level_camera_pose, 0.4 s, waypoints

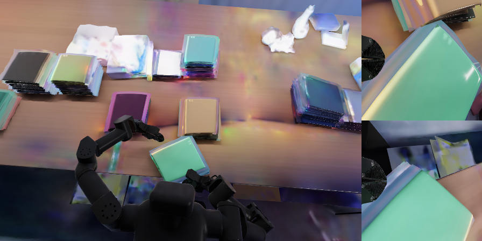R 41 1233 183, -58 80 13, 38 12 92, 0. L -113 1232 476, 57 82 -9, -37 16 -91, 0. Camera 1331, 1 89 45, 100 -1 0
R510808296442580513538512592000 L472808369557582491463516409000

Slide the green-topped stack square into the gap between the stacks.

R509809295442581512537512592000 L474808368558581489461516409000
